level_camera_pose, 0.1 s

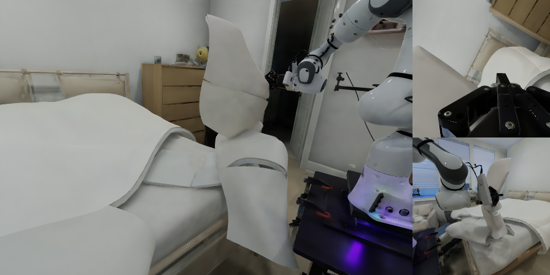R 335 31 1246, -71 -2 70, 29 90 33, 0. Camera 561, 2 32 95, 100 -6 0
R584508561429498570529590533000

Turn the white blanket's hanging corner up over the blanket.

R595504557431502573531591527000
